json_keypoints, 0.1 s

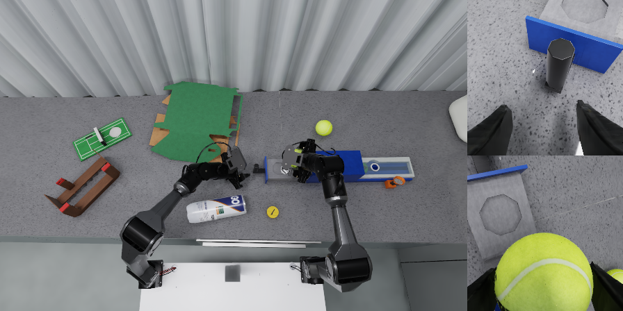R 351 -243 157, 45 10 -89, 88 -24 41, 68. L 352 -55 57, 28 -65 -70, -93 -38 -2, 50. Camera -1 -4 1056, 38 -1 -92, -3 -100 0
{"right": {"points": [297.7, -254.5, 263.3, 312.8, -232.1, 138.4, 389.8, -252.9, 174.7]}, "left": {"points": [318.4, 23.5, 141.7, 319.6, -67.9, 56.6, 384.1, -41.8, 57.8]}}

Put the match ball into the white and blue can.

{"right": {"points": [289.4, -254.7, 270.5, 311.5, -218.5, 150.8, 381.3, -249.1, 183.0]}, "left": {"points": [312.3, 31.5, 183.5, 315.3, -62.4, 100.9, 380.3, -33.9, 101.4]}}
